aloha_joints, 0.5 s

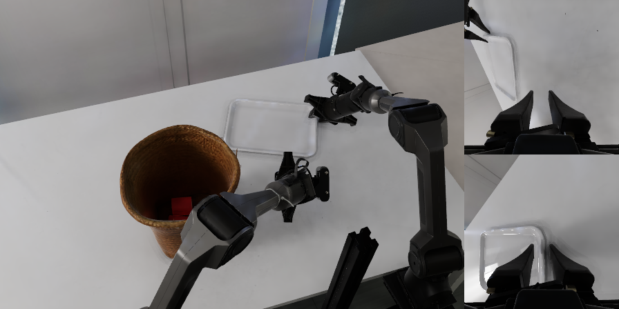R joints -2 132 -87 46 25 -13, 548 -282 20, 54 25 -81, -36 -80 -48, 29. L joints -63 122 -85 39 39 14, 314 -90 62, 55 -11 -83, -79 25 -56, 30. Camera -333 229 1111, 59 -17 -79, -28 -96 0
[-1.104, 2.134, -1.485, 0.681, 0.685, 0.236, 0.31, -0.038, 2.302, -1.521, 0.809, 0.443, -0.220, 0.29]

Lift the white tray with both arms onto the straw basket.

[-1.104, 2.134, -1.485, 0.681, 0.685, 0.236, 0.30, -0.030, 2.323, -1.529, 0.808, 0.433, -0.215, 0.20]
